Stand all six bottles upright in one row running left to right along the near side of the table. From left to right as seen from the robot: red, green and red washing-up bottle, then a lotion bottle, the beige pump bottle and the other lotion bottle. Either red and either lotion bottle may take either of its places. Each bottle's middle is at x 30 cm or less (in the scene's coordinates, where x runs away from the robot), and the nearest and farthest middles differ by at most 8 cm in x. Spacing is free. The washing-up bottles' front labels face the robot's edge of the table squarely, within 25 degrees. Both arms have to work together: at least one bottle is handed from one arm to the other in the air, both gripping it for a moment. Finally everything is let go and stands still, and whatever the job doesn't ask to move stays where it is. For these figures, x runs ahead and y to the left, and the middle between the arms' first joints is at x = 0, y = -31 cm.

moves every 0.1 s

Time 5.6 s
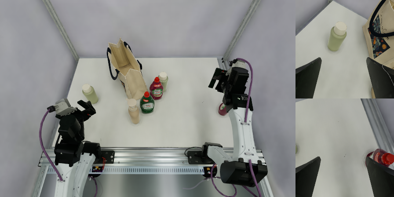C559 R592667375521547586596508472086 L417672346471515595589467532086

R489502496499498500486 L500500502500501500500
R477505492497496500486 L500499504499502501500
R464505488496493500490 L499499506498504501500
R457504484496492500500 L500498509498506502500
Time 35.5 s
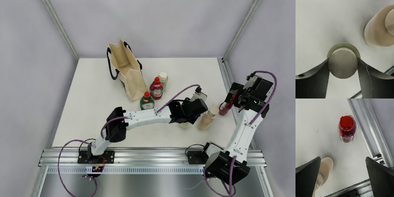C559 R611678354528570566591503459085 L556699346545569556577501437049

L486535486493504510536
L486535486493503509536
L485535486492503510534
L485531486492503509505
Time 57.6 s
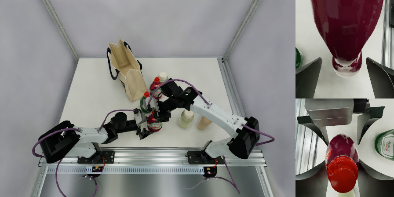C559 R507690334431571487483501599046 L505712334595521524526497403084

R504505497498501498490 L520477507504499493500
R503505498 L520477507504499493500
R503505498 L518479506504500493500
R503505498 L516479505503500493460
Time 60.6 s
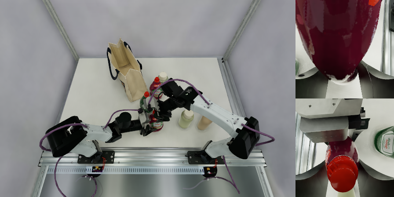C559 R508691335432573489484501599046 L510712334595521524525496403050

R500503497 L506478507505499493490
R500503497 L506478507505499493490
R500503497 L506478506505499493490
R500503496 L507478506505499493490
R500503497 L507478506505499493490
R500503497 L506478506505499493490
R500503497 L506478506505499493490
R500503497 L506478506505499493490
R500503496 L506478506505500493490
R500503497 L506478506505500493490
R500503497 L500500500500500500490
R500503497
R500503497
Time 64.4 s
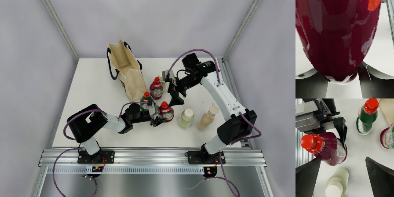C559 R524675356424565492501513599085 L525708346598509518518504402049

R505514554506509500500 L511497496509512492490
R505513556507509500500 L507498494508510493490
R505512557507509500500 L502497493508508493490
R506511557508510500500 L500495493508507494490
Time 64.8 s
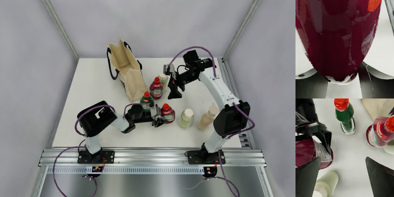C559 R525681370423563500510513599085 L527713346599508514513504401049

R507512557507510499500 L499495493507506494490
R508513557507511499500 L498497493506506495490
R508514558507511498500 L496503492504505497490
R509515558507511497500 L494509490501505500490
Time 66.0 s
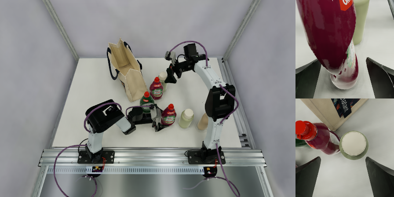C559 R526692404422558521533511594085 L528718346599508513513505401085

R509494520508504495500 L481518485496505507500
R509495517508503495500 L473518484495505508500
R509496516507503495500 L459516481494505508500
R509498514507503494500 L451514478494505508500
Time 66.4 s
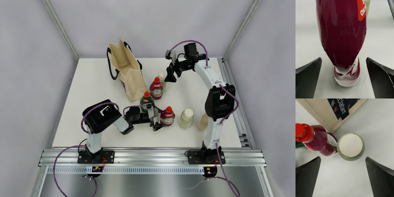C559 R526691406421558522534510594085 L523717347599507515514506401085

R510498514506503494500 L458517477494506508500
R510499513506503494500 L462520476493507509500
R510499513506503494500 L466526475492507510500
R510499513506503494500 L464530474491507512500
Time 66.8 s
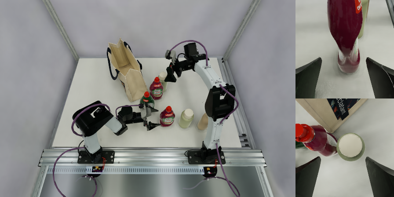C559 R526691406421557522534510594085 L515713346599505515515507401085

R510499513506503494500 L466531474490506512500
R510499513506503494500 L471532474489507512500
R509499512506503495500 L474534474489507512500
R508500510504502495500 L475536474488507512500
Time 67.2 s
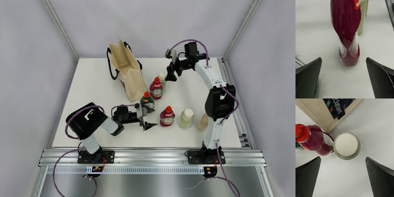C559 R527691408423559525536506593085 L510712346599506515514508401085

R506502507503501497500 L475536474488506511500
R503502504502500497500 L475535474488506511500
R503504502 L476533474489506511500
R502505501 L477531474489506510500
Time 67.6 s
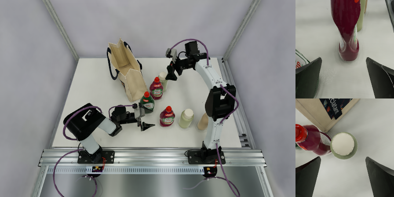C559 R528690409424559527536504593085 L507712345599507515514508401085

R502505501 L480531475489506510500
R502505501 L482534475488506510500
R502505501 L484535475488506511500
R502505501 L485535476488506511500
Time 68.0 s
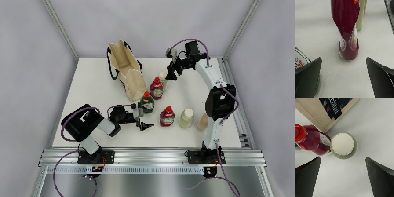C559 R528690409424559527537504593085 L506712345599507514514508401085

R502505501 L485535476488505511500
R502505501 L485534476489505510500
R502505500 L485533477489505510500
R501504499 L485533477489505510500
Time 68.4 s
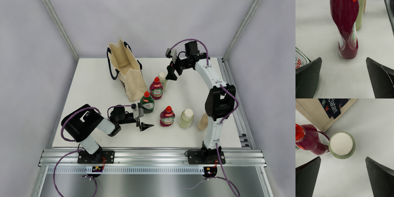C559 R528690409424559528536503593085 L506712345599508514513508401085

R501503499 L486532477489505510500
R501503498 L486533477489505510500
R501503498 L486532477489505510500
R501503498 L486533477489505510500
R501503498 L486533477489505510500
R501503498 L486533477489505510500
R501503498 L486533477489505510500
R500503498 L486533477488505510500
R500503498 L487530479489505509500
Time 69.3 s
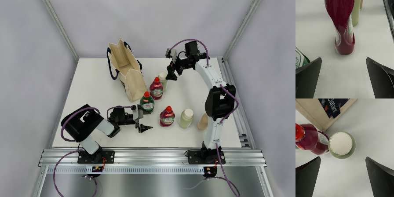C559 R528690409425560528536502593085 L504716342599511512511505401085

R500503498 L490522485491503507500
R500503498 L493516489493502505500
R500502498 L493515490494502505500
R500502498 L494516490494502505500
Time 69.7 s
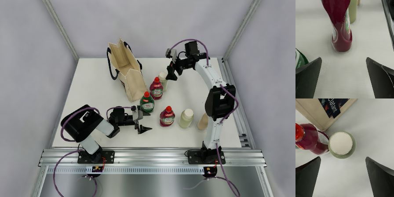C559 R528691409425560528536503593085 L504717341599512511510504401085

R500502498 L494515491494502505500
L494515491494502505500
L494515491494502505500
L494515491494502505500
L494515491494502505500
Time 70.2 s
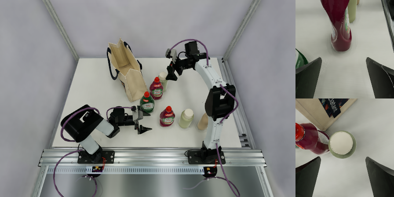C559 R528691409425560527536503593085 L503717341599513510510503401085

L494514492494501504500
L496510494495501503500
L498506496497501502500
L499503498
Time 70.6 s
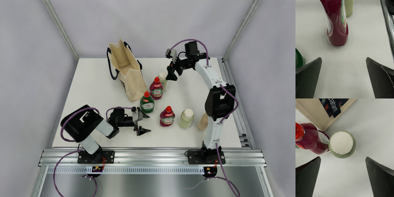C559 R528691409425560527536503593085 L502720339598516509509500400085

L500502499
hold
hold
hold
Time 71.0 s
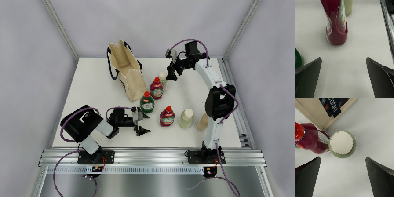C559 R528691409425560527536503593085 L502720339598517508508499400085

hold
R493508500499500500486
R487515499499499500486
R480522502500499501489
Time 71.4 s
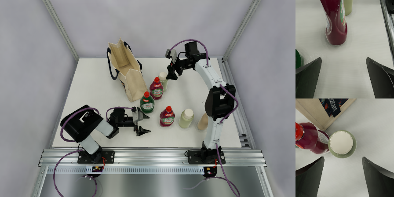C559 R528692409425560527536503593071 L502721339598517508508499400085

R474527504
R474525506
R478520508
R485513508503501502500
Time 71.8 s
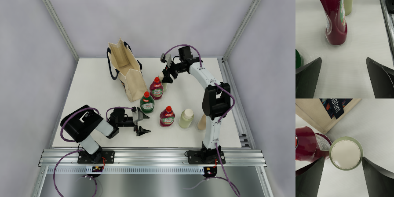C559 R522700409425561525534504594071 L502721339598517508508499400085

R489509507503501502500
R491506505502501502460
R491504503501501502460
R491505501499500502460
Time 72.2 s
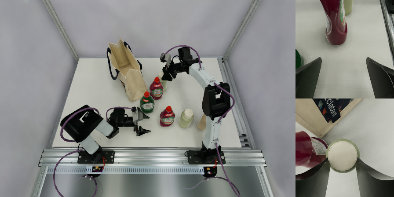C559 R521699411424558528535501594047 L502721339598517508508499400085

R494511499498501500460
R494511499498500500460
R494511499498500500460
R493512499
R493512499
R492498501500500501490
R490483503503499503490
R491469503505499503490
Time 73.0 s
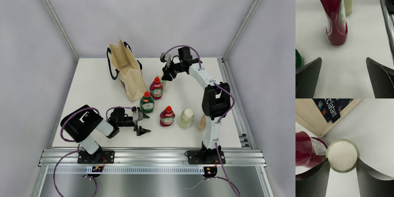C559 R521699411424559528535501594047 L502720339598517508508499400085

R493454504506499504490
R493443504508499505490
R505440501510502506490 L499496501500498500500
R518442498511506506490 L499493502500496501500
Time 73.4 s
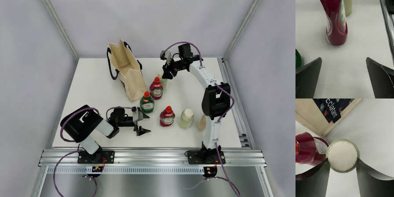C559 R522695411425560527536502593047 L502720339598517508508499400085

R527446493510508506490 L498490503500494501500
R536446487511510506490 L498487505499492503500
R540446486513511506490 L498487505498491504500
R539450484513511506490 L498487506497490505500
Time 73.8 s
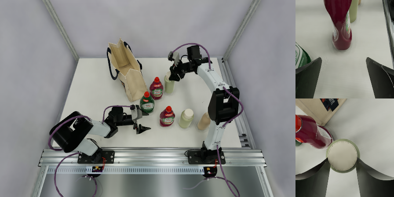C559 R534693405429562533546504589047 L501712341598515514514503401085

R524454492514508506490 L499494504496492505500
R522457494515507506490 L497498503494491507500
R524459494515507506490 L496499502493490508500
R532461490515508505490 L495494502493490507500
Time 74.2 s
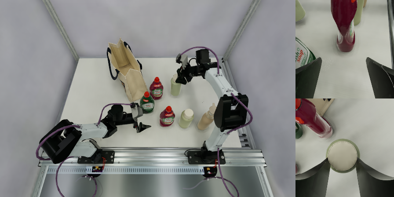C559 R544692399432562539553504585047 L501707342596518520520503402085

R525459494514506505490 L496494502494491505500
R524459492515505505490 L495496503493491507500
R522462487513504505490 L494499502492491509500
R526469478511504505490 L494493502492490509500
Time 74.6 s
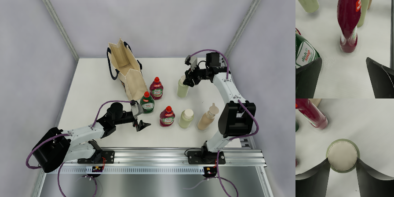C559 R554690395437562546561504579047 L500702342594522526526502404085

R518468483511502505490 L495494503494492507500
R520467485512502505490 L494496503494492508500
R521468485512502505490 L493499503493492511500
R526470480512504506490 L492494504494492512500
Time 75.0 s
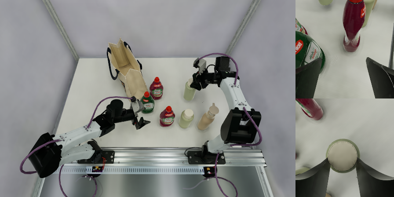C559 R564690389441562552568504573047 L499697344591528531532501405085

R518470483511502506490 L494493503496494509500
R519470483512503505490 L492496505495494511500
R518471484512502504490 L490502506494494514500
R523474479511504504490 L489499509493494516500
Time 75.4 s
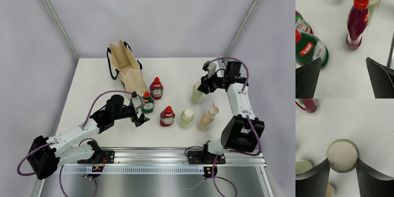C559 R574689383446561557575504566047 L497691345587535534536500407085

R517474484511502504490 L491501508495495513500
R518475484511503503490 L489503509495496514500
R517476483511503503490 L487504511494496516500
R522477478511505504490 L486498515493496517500
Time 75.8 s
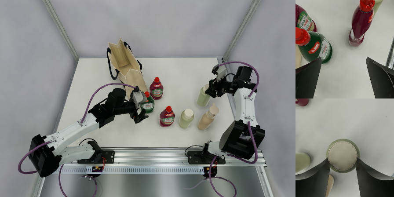C559 R584688377452561563581504558047 L496688347583545534538500408085

R516477482511504504490 L489498513495497514500
R516478482511504503490 L486501512494497515500
R514479480511504502490 L484504513493497517500
R518481475511506503490 L483500518492497519500
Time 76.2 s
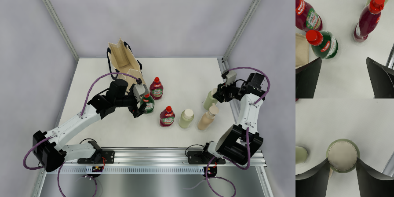C559 R594688369460561568587504549047 L494683352576555534540500408085

R513481481510505502490 L486501515494497515500
R510482481511505502490 L485503514494497516500
R506483482511504502490 L484506512493497516500
R506484480510505502490 L485503515493497517500
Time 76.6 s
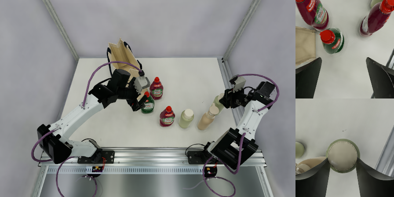C559 R601688361468561573593504538047 L491679357569565532542500409085

R507483482510505502490 L486503515494496515500
R502483488510502501490 L486506511493496515500
R498484491511501501490 L487507508493496513500
R495485493510500502490 L489507508494496512500
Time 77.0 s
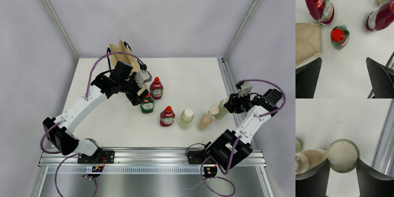C559 R606688355475561575596503529047 L489677361562572531545500411085

R493484495511499502490 L490508507495496511500
R493483498511498501490 L491508507495497510500
R493484500511498501490 L492507507496497509500
R495485502509499501490 L492506508496496509500
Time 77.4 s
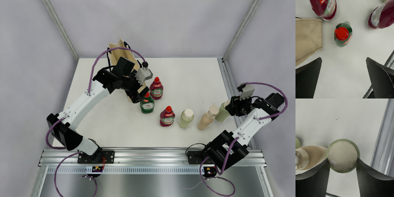C559 R607689352477561576597503526047 L488676363557577530547500412085

R497486505507499501490 L493506508495495510500
R497485507507499501490 L494506506495495509500
R496485507508498501490 L494508504496496507500
R497485507508498500490 L494510500497497506500
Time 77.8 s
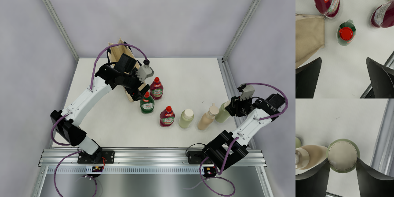C559 R607689351478561576597504525047 L488675365553580530549500413085

R497485507508498500490 L495509500497497505500
R497485507508498500490 L496508501498498504500
R497485507508498501490 L497508501498498504500
R497485507508498500490 L498507502498498503500
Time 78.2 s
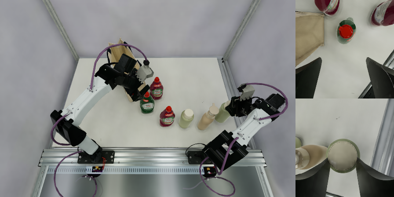C559 R607689351478561576597504525047 L487676364552581529549500413085

R497485507508498500490 L498507502498498503500
R497485508508498500490 L498507502499498503500
R497485508508498500490 L498507502499498503500
R497485508508498500490 L498507503499498503500
R497485508508498500490 L498507502499498503500
R497485508508498500490 L498507502499498503500
R497485508508498500490 L498507502499498503500
R497485507508498500490 L498507502499498503500
R498486507507499500490 L498507502499498503500
R499487506506499499490 L499507502498498503500
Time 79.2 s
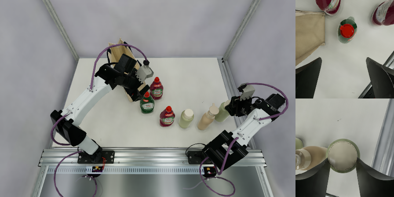C559 R606688352476560577596505526047 L487676365550581530550501413085

R500488506506499499490 L500506501498499502500
R500488505506499499490 L500505500
R500488505506499499490
R500488505505499499490
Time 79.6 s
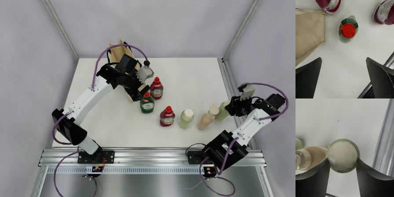C559 R606688352476559577596505526047 L486677365549582529550501413085

R500489505505499498490
R500489505505499498490
R500489505505499498490
R500489505505499498490
R501489505505499498490
R501489505505500499490
R501490504505500499490
R500490505505499499490
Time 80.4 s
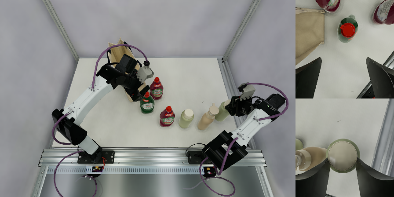C559 R606687352476559577596504526047 L486678365549582529550500414085

R500491504504499499490
R500491504504499499490
R500491504504499499490
R500491504504499499490
R500491504504499499490
R500491504504499499490
R500491504504499499490
R500492504504500499490
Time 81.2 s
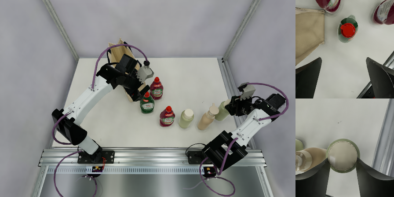C559 R606687352476558578596504527047 L486677365549582529550500414085

R501493503503500499490
R501495502
R501497501
R501498501
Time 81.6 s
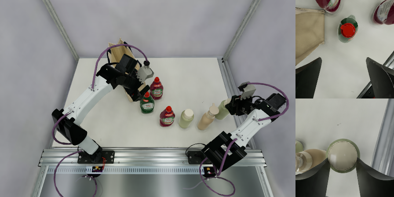C559 R606686353476556579596503527047 L486677365549582529550500414085

R502498501
R502504490500503500490
R502509479499505500490
R506520470499507499490
R504534464497507499490
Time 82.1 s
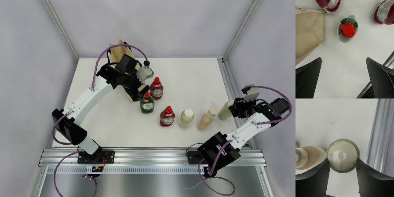C559 R609685348485555582598498520047 L486677365549582529550500414085

R499543473496504501490
R496544483496501502490
R494536493497498502490
R496530497
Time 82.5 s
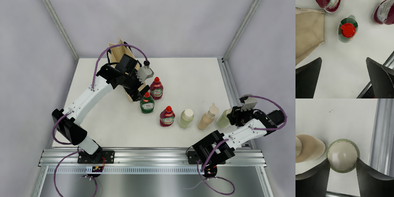C559 R609695343487557581599500516047 L486677365549582529550500414085

R497529495497499501490
R496532492494500502490
R494528491494500503539
R495523492494500503539
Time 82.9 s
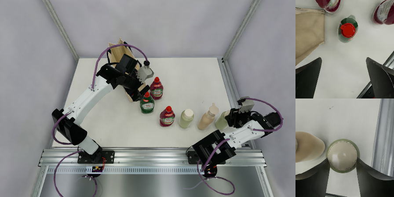C559 R609699343487557581599500516064 L486677365549582529550500414085

R497519493494500502537
R495522491493500503500
R494516486491500506500
R493508482490501507500
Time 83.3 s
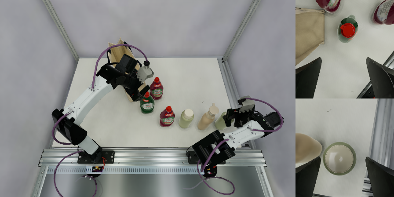C559 R610698343487555583598497517085 L486677365549582529550500414085

R492495476490501509500
R491485473490500510500
R488486472490499511500
R483493472490498512500
